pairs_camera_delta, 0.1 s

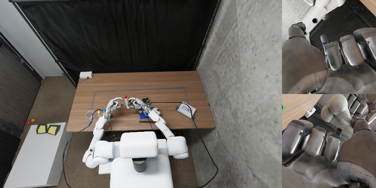R -118 88 1368, -98 19 10, 11 84 -54, 25, tips -61 -146 231, -59 -182 233, -30 -144 134, -9 -147 131, 10 -154 122. L -169 75 1342, 99 -11 4, -12 -83 54, 42, tips -64 142 225, -63 195 226, -30 153 127, -9 155 123, 10 161 115. Camera 1392, -1 -54 -84

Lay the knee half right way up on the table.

R: grip=-25 thumb thumb_x=+0 thumb_y=+0 thumb_z=+0 index index_x=+0 index_y=+0 index_z=+0 | L: position x=+17 y=+0 z=+1 rotation rx=-0.4 ry=+1.0 rz=-1.2 grip=+2 index index_x=+0 index_y=+0 index_z=+0
